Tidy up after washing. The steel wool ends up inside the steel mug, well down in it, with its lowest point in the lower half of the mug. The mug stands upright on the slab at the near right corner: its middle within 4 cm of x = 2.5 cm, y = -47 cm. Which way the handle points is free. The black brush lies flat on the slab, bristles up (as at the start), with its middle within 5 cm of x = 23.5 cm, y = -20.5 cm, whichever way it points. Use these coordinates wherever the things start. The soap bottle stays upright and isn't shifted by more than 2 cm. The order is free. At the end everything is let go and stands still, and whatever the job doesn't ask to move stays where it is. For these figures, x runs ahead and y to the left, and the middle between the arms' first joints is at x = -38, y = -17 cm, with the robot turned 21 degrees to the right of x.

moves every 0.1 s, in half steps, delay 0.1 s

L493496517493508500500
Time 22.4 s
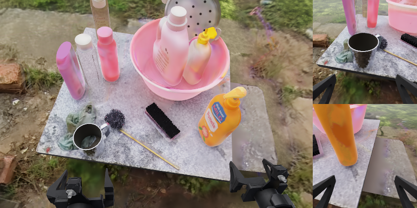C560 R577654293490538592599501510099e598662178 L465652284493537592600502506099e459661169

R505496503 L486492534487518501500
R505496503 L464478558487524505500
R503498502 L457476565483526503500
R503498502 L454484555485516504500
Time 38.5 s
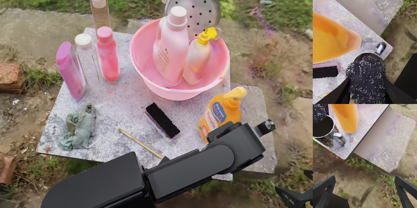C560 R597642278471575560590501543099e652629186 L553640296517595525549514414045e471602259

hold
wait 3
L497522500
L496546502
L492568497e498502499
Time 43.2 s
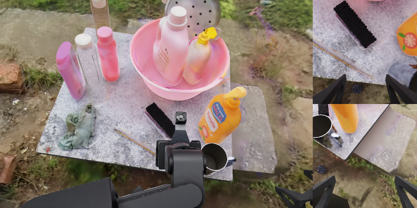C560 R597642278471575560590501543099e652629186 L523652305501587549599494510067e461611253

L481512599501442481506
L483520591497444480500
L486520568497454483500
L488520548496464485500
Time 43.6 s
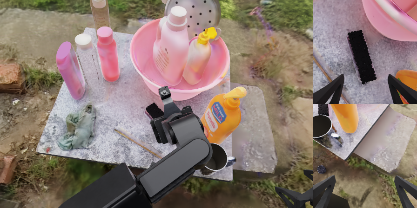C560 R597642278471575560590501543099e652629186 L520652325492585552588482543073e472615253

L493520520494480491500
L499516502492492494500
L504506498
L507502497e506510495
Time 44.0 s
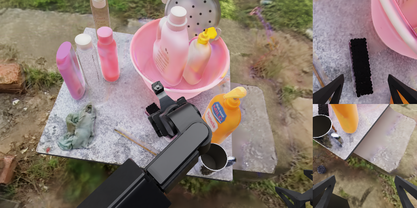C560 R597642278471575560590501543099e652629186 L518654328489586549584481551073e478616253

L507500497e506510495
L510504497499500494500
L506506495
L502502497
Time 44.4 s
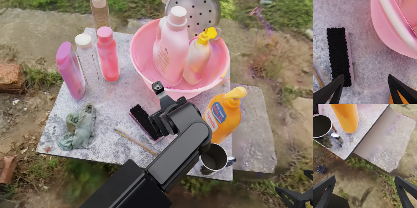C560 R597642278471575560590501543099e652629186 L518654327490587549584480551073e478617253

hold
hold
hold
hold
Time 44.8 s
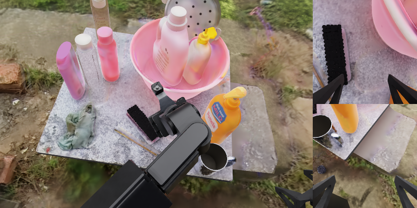C560 R597642278471575560590501543099e652629186 L518654327491587549583480551073e478617252

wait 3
L471510499498496503500
L441524500494494505500
L403534505488488511500
L375540510483482517500
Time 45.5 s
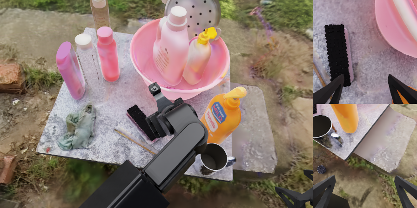C560 R597642278471575560590501543099e652629186 L512657327489589545582483554073e476617252

L412552511489486516500
L455558512496492509500
L489558502
L497564490494496498500
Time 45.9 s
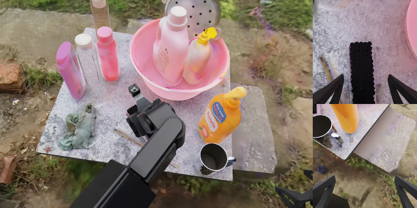C560 R597642278471575560590501543099e652629186 L501666329481589542581490558073e473619251

L491542491
L488518496
L492502501
L492502501
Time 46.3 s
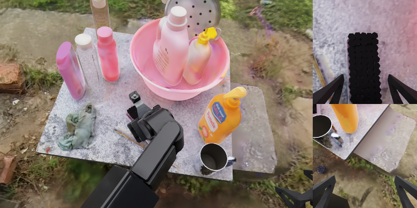C560 R597642278471575560590501543099e652629186 L501672328481590540580491559073e475621250

L492502501
L492502501
L493500503
L496498502
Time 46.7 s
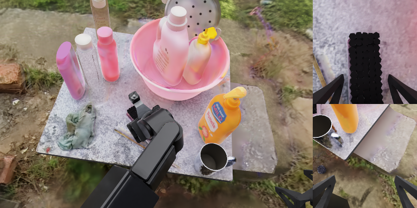C560 R597642278471575560590501543099e652629186 L501672328480590539580492560073e475621250

hold
hold
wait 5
L499498502500500500460
L499498502500500500460
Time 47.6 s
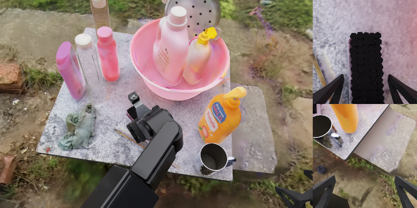C560 R597642278471575560590501543099e652629186 L501673328480590539580492560059e475621250

L499498502502500501471
L499498502500500500486
L499498502500502500486
L499498502500500500486
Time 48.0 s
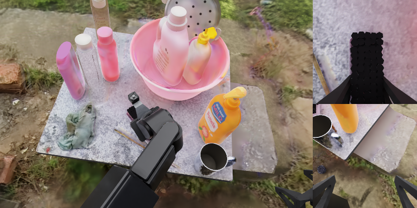C560 R597642278471575560590501543099e652629186 L501673328480590539580492560044e473620250

L500468500
L497440500
L462434495508522503490
L428448481508538503490
L385480458507544505490
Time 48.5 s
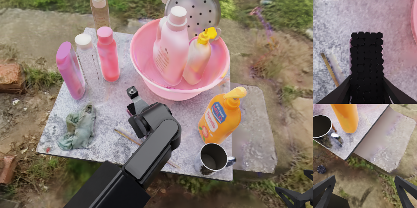C560 R597642278471575560590501543099e652629186 L495662326486591540586491551044e461618248

L386502447503548502490
L413522436500550500490
L421522442500548500490e388518412
L452534461500526500490e442526437
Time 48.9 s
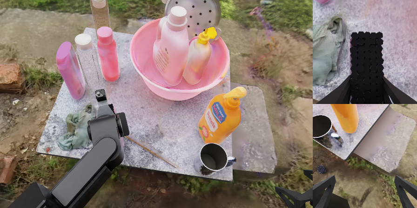C560 R597642278471575560590501543099e652629186 L473663318500590544598492517044e435619237

L473550476
L504554483
L505548486
L502530490
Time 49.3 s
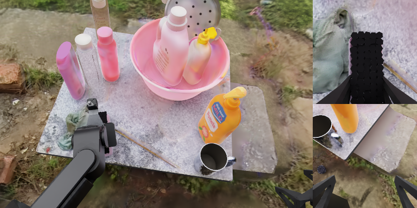C560 R597642278471575560590501543099e652629186 L469670316500589545598492516044e430621231

L504520491
L506516492
L506516492
L504516491
L504514491
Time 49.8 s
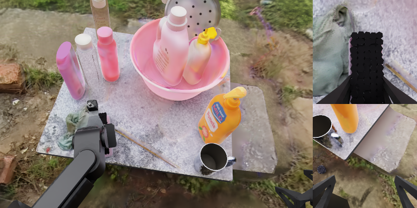C560 R597642278471575560590501543099e652629186 L469671316500589545598492516044e430622230

L504512491
L503506495
hold
hold
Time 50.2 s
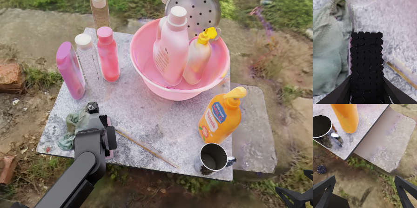C560 R597642278471575560590501543099e652629186 L469672315500590544598492516044e430623230

hold
L503500500500500500521
L502500501500500500521
L502500501500502500516
hold
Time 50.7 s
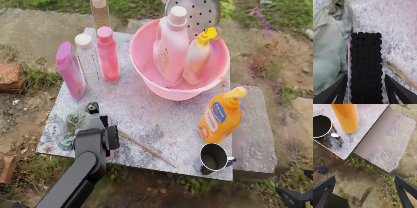C560 R597642278471575560590501543099e652629186 L470672315501590544598492515063e431623230

hold
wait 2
L497468500
L497436500
L507424473509516501500
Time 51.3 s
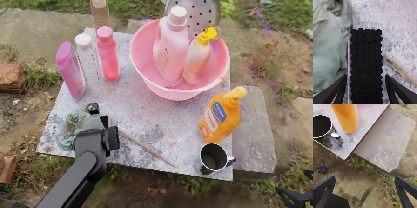C560 R597642278471575560590501543099e652629186 L470671313501592540598491517063e428622228

L511424449518530503500
L515462398517544504505
L525502364515552506505
L531520351514556508506e433510387
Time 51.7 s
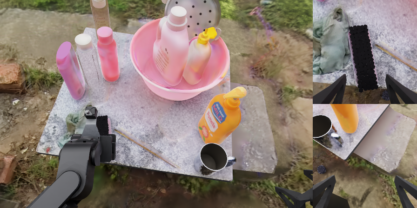C560 R597642278471575560590501543099e652629186 L471661299511586550599493491067e417619218

L535518356514558508500e440498394
L542532378514556498500
L535542402513556495500
L532570423507554493500
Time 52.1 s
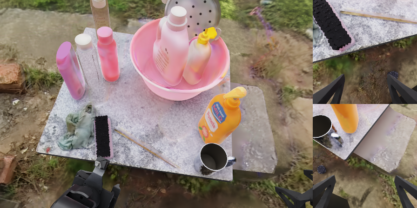C560 R597642278471575560590501543099e652629186 L478666276532578553587498450070e407619201

L534590434504554491500
L524612448501550491505
L520622458500550493505
L520626461500550493505
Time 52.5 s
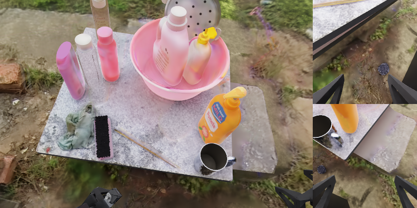C560 R597642278471575560590501543099e652629186 L488682264561569539558495418074e407620199

L530622467501550491500
L528612481504550491500e557546555
L526610484506550492500e567546564
L527608482504546491500
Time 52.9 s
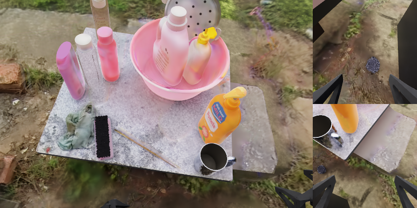C560 R597642278471575560590501543099e652629186 L497704256579560513519496402076e417627208

L527604480503548492500
L518586488502536497500
L513568492501526498500
L500538497502516501500
